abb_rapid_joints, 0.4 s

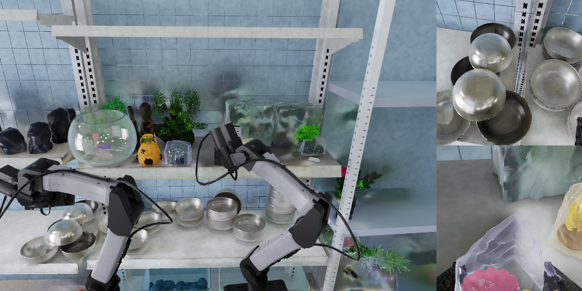R joints 46 53 80 -57 51 25, 239 -172 399, 93 -16 -32, -17 -98 -2, 51. L joints 74 66 77 -77 54 59, 188 395 297, 84 0 -55, 2 -100 3, 94. Camera -720 5 833, 91 -13 -38, -14 -99 1
T_ROB_R: MoveAbsJ [45.7,53.0,80.3,-56.9,51.3,25.0], vmax, fine, tool0;
T_ROB_R: g_MoveTo 51.3;
T_ROB_L: MoveAbsJ [74.1,65.9,76.6,-77.0,53.8,59.2], vmax, fine, tool0;
T_ROB_L: g_MoveTo 93.8;

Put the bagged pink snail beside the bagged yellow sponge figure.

T_ROB_R: MoveAbsJ [45.9,53.3,80.6,-59.2,53.5,25.7], vmax, fine, tool0;
T_ROB_R: g_MoveTo 45.5;
T_ROB_L: g_MoveTo 93.9;
